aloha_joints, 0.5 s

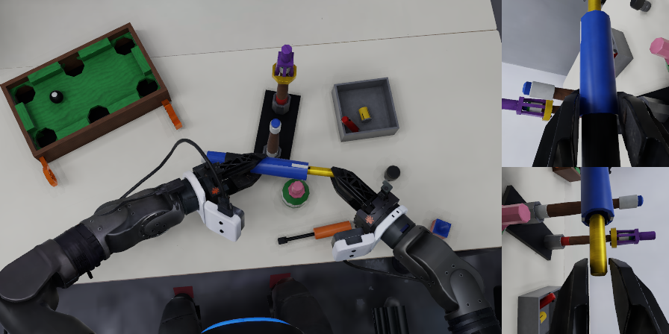R joints 15 -56 -5 -23 -30 -25 6, 268 -150 140, 78 60 -17, 21 -1 98, 12. L joints -63 57 -77 -7 2 -15 5, 298 -34 133, 37 -91 -21, -41 4 -91, 28. Camera 75 -3 946, 26 -3 -96, -10 -100 0
[-1.105, 0.997, -1.352, -0.119, 0.030, -0.263, 0.091, 0.34, 0.263, -0.982, -0.083, -0.394, -0.519, -0.436, 0.106, 0.15]

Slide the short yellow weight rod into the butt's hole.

[-1.104, 1.003, -1.352, -0.123, 0.035, -0.242, 0.092, 0.00, 0.265, -0.985, -0.085, -0.395, -0.521, -0.428, 0.108, 0.00]
